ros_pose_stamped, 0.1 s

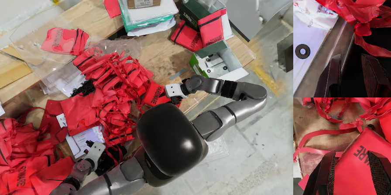R 174 -101 114, 20 76 -62, 97 -26 0, 34. L 128 233 29, 21 -38 -90, -88 -48 0, 20. Camera 24 53 876, 25 -13 -96, -52 -86 -2
right_pose: {position: {x: 0.1740, y: -0.1008, z: 0.1138}, orientation: {x: -0.715, y: -0.549, z: -0.343, w: 0.265}}
right_gripper: {position: 0.0338}
left_pose: {position: {x: 0.1281, y: 0.2331, z: 0.0293}, orientation: {x: 0.839, y: -0.497, z: 0.191, w: 0.113}}
left_gripper: {position: 0.0205}

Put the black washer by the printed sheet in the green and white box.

right_pose: {position: {x: 0.1741, y: -0.1008, z: 0.1138}, orientation: {x: -0.714, y: -0.549, z: -0.343, w: 0.265}}
right_gripper: {position: 0.0339}
left_pose: {position: {x: 0.1305, y: 0.2295, z: 0.0293}, orientation: {x: 0.839, y: -0.497, z: 0.192, w: 0.114}}
left_gripper: {position: 0.0200}
